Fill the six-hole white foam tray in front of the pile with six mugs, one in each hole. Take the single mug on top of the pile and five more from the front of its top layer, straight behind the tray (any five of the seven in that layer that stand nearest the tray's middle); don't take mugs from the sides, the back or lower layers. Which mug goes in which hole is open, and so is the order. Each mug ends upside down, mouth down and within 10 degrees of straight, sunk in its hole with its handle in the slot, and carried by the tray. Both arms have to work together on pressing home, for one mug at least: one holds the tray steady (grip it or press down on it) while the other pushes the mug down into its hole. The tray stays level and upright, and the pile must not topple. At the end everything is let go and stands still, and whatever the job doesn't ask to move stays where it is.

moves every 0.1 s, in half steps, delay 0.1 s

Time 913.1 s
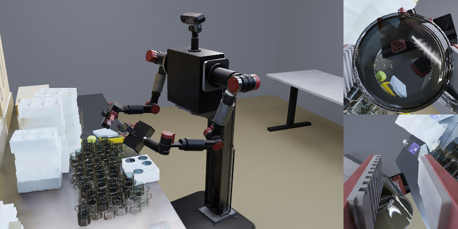C521 R421670667513501401445583494022e471687773 L440673655431493572558436550054e555683631 E500519

R482514512518500512500 L508526503476510496490
R483516510518500512500 L508526503476510496490
R483516510518500512500 L508524503476510496490
R483516510518498512500 L506524502476510496490
R483516510518498512500 L506526502476510496490
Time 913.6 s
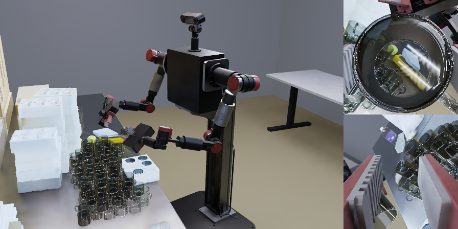C521 R417675669512520403436576507022e463686776 L442680656438513577561446558054e553682624 E500519

R483516510517500514500 L508526503476510496490
R483518510517500514500 L508524503476510496490
R484518509518500512500 L505524503476510496490
R484518509517500511500 L505526503477510494490
R484518509518498512500 L508524503476510496490
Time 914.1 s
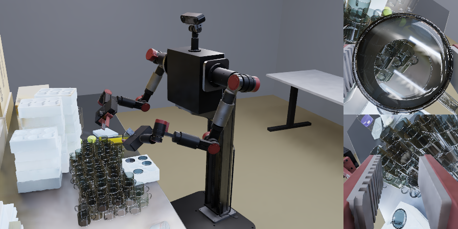C521 R413680672510537408427566519022e455684778 L444687658447533578565457563054e549680617 E500519

R484518509518500512500 L507524504475510495490
R484516509518500512500 L505526503475510495490
R484518509518498512500 L505524503476512496490
R483518508517500514500 L507524504476510496490
R484518509518500512500 L507524504476510496490
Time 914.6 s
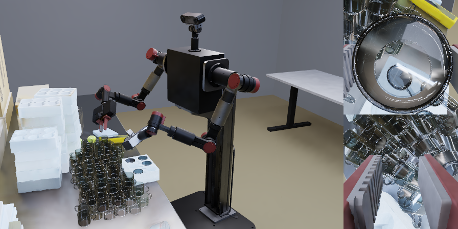C521 R409685674505553415420553528022e448682778 L446694659456553573570468564054e544677613 E500519

R484518509517498511500 L507526504477510494490
R484518509517500511500 L505524503476510496490
R486520507518500512500 L505524503476510496490
R486518507517500514500 L504522505476510496490
R486518507518500512500 L506524506476510496490
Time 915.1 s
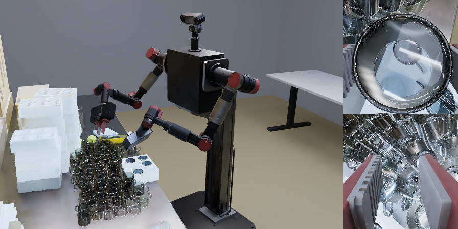C521 R405690676499567426414538535022e443679777 L447702660466570563575480563054e539674612 E500519

R486518507518498512500 L507524504477510494490
R484518509518498512500 L505524503476510496490
R486518507517500511500 L504522505478510497490
R492510504510500507500 L502512504487506498490
R492510504508500506500 L501510503488506497490
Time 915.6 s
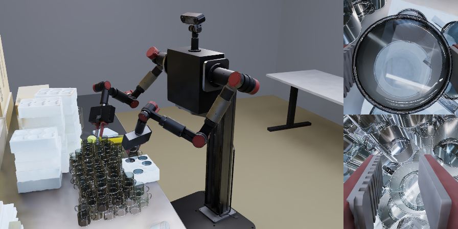C521 R402695678492577437411522539022e438677774 L449708662474583549580489560054e533670613 E500519

R489514505512500508500 L503516502483508496490
R492512504512500508500 L502512504487506498490
R492510504510500507500 L504514505487506498490
R492510504510500507500 L503514502487506498490
R493510503510500507500 L502512501488504497490
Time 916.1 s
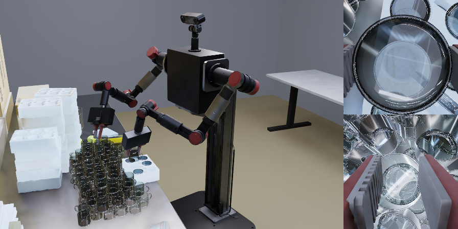C521 R399698680486582445410512541022e436675773 L450712662479589540583495556054e530667614 E500519

R493508503508500506500 L502510501489504498490
R493506503507500504500 L501506503491504499490
R493506503507500504500 L502508504491504499490
R496506502507500504500 L501508503491504499490e497500527
R496506502505500503500 L502508501491504499490e497502529
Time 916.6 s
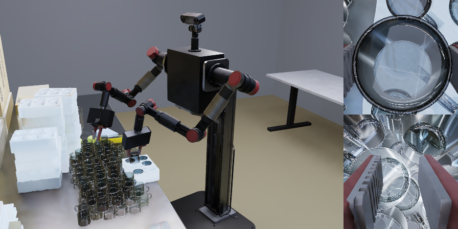C521 R397701681482586451409504542022e435674771 L450715663482593531585499553054e527666617 E500519

R496506502505500503500 L501506503493502500490
R496506502505500503500 L502506501494502498490
R497506501 L501506503
R500506500 L498506503
R500508500 L497506505e503504524
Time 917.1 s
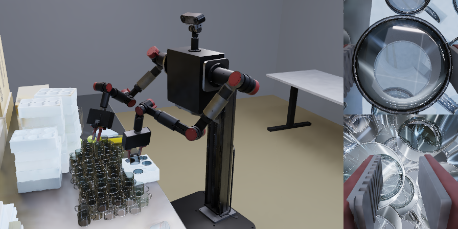C521 R396702682480587455409501542022e434674771 L451717663484595527586500551054e526665621 E500519

R498508499 L497506505e504506527
R500508500 L498506506
R500508500 L499506504
R500504500 L498504503
hold
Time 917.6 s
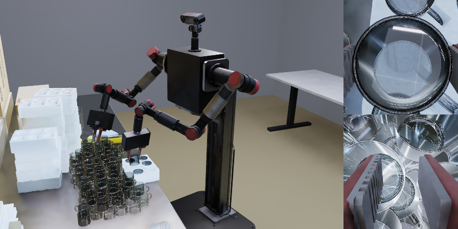C521 R396704681480587455409501542022e435675771 L450719664484595526586501551054e527666624 E500519

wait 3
R500502500 L501502503
R500502500502504501500 L499506504502502501490
R499502502502506501500 L498506503
R500502500500504500500 L498506503
R500502500500506500500 L498506506502500501490
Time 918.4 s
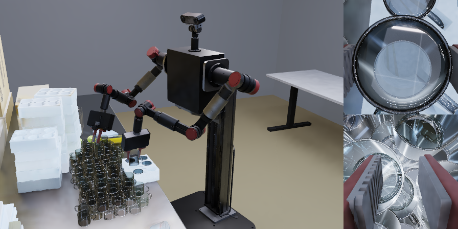C521 R396705682478587456410500544022e436675771 L449720665483595527586501550054e527666625 E500519

R500504500500506500500 L498506506e508508513
R500504500500506500500 L499508504502500501490e507508514
R502504501500506500500 L498506506503500502490
L498504503
R500502500500508500500 L500506500
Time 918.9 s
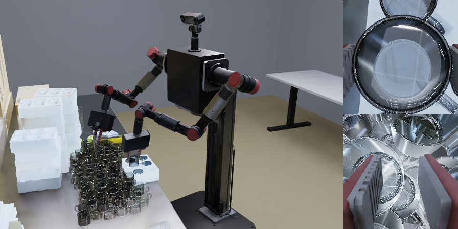C521 R396706682477587457412500548022e437675771 L449722666482594529586501550054e528668626 E500519

R499504502502512501500 L500508500
R500506500501510503500 L500508500502500501490
R500506500499510502500 L500508500
R499504502500508500500 L501508498
R500504500 L501506498505500503490
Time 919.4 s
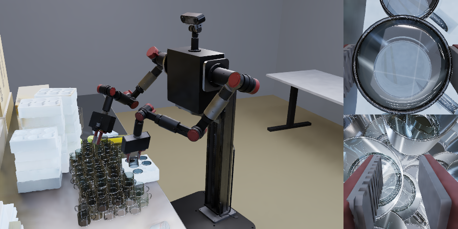C521 R396707682472587459417499555022e439676770 L449724666481594530586501550054e529669626 E500519

R500508500 L501506498507500504490
R500508500 L504508498508500503490
R500508500 L502508497508500503490
R500508500 L502508497507500504490
R502508501 L503506499507500504490
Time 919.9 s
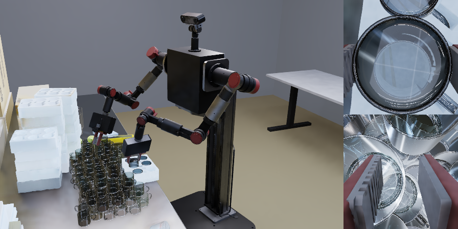C521 R396709682472587459417500556022e439677770 L449726666478591535587501550054e533671624 E500519

R500506500 L501506498
R500506500 L502506497505500503490
R500508500 L502506497507500504490
R500508500 L504510498506500502490
R499508502 L502508497508500503490
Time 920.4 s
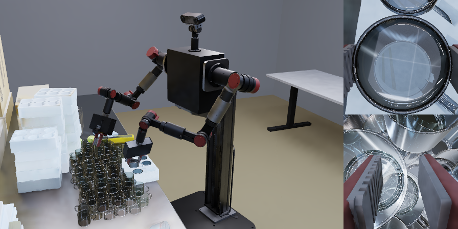C521 R396711682472587459417500556022e440677771 L450727665475588540587502550054e537674622 E500519

R499508502 L501508498507500504490
R500508500 L503508499507500504490
R500506500 L502506497506500502490
hold
hold
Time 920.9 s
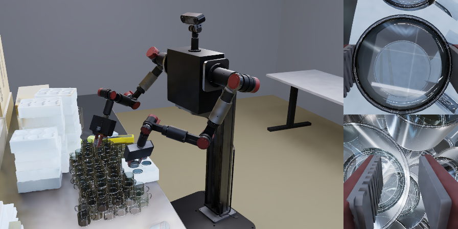C521 R396712682472587459417500556022e441678771 L450729665473585545587501550054e540676621 E500519

hold
hold
R500500500500500500483 L500500500500500500517
R500500500500500500483 L502500501500500500517
R500500500500500500493 L502500501500500500510
L500500500
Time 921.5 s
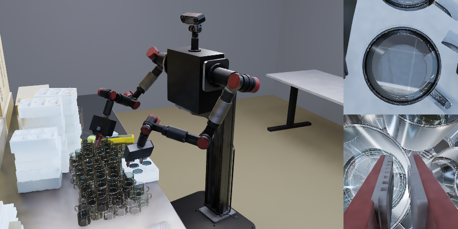C521 R396712682472587459417500556009e441678771 L450729665473585545587501550069e540676621 E500519

hold
hold
R500492500 L500488500
R500484500 L500478500
R500476500 L500470500
R500470500 L500466500
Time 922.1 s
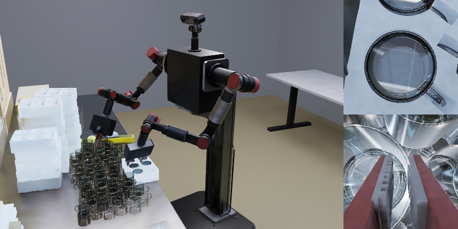C521 R396711682472587459417499556009e440677771 L450727665473585546587501550069e540676621 E500519

R500466500 L493454496509498504500
R500462500 L487444491522494507500
R498458499 L483438489523494508500
R499456497 L483434489523496508500
R512466493495508487500 L487450491523494508500
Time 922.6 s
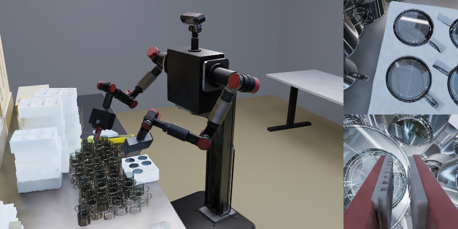C521 R396701682472587460417499556009e437675767 L447712663467576556585498553069e540676619 E500519

R522478493491516474500 L493468493523494508500
R526482491490518472500 L493472496523494508500
R525482488489518471500 L493472496524494507500
R524482490489518471500 L493472496524496507500
R524482490490518472500 L493472496523494508500
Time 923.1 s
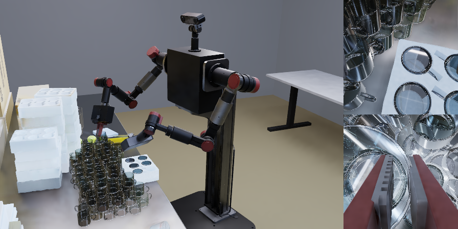C521 R402695680486588455429523567009e438674762 L445702661458558570583492556069e543677617 E500519

R527482489490518472500 L493472496523494508500
R526482491488518471500 L493472496524496507500
R524480490487518472500 L493472496524494507500
R524482490489518473500 L493470496523494508500
R526482491490518472500 L493472496523494508500
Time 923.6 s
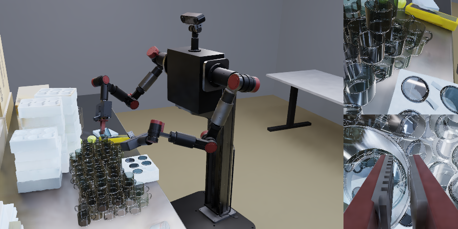C521 R408690677500585447452547574009e441674757 L443695660451538578580486558069e547679618 E500519

R526482491488518471500 L493472493524494507500
R525480488488518471500 L494470494526494508500
R524480490488518471500 L493470496525494510500
R526482491487518472500 L493472496523496508500
R526482491490518472500 L493470496523496508500
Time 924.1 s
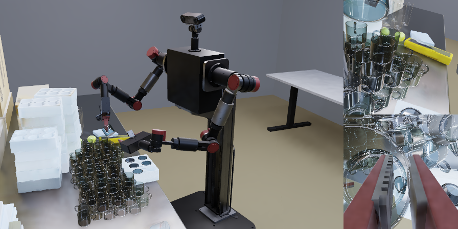C521 R415685674512576437482564574009e446675754 L441687658444515582579479558069e549680621 E500519

R524480490490516472500 L492470494524494507500
R524482490487516472500 L492470494524494507500
R526482491489518471500 L493470496523494508500
R526482491489518471500 L494472494523494508500
R524482490489518471500 L494472494524496507500
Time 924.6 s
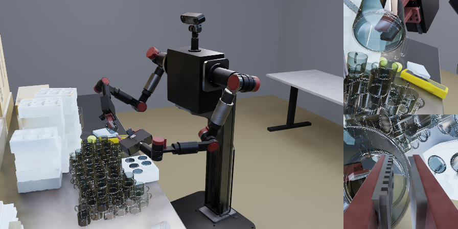C521 R422680672520565427513572568009e454677751 L439679656440492579578473557069e548680625 E500519

R524480490490518472500 L492470494526496508500
R524480490489518473500 L492468494525494510500
R524480490487518472500 L494468494523494508500
R526482491489518471500 L494470494523494508500
R524480490489518471500 L493468493523494508500
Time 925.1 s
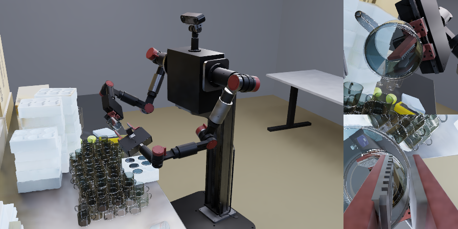C521 R428675669522551417544571555009e466678748 L437671655437470572577466553069e547679629 E500519

R524480490489518471500 L491466492524496507500
R524482490490518472500 L491464492524496507500
R513490495494510484500 L495480497514496505500
R504496498 L500494500
L500500500
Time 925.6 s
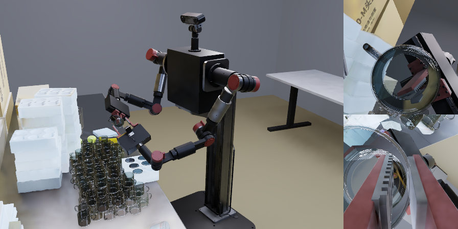C521 R433672667520539410566563542009e477678746 L436664653437455563577461550069e544678633 E500519

Re497504508
Re497504508
hold
hold
hold
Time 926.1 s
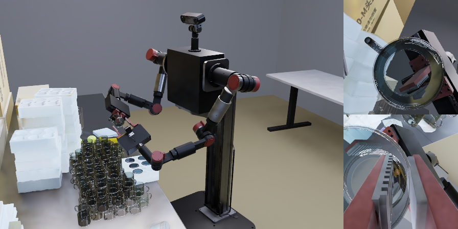C521 R434671666520538410566563541009e477678746 L436665653437455562577461550069e544678633 E500519

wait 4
R502496497 L498494506
R503492492 L497492512
R504490491 L494490513
R505490489 L494490513
R504490491 L495490514
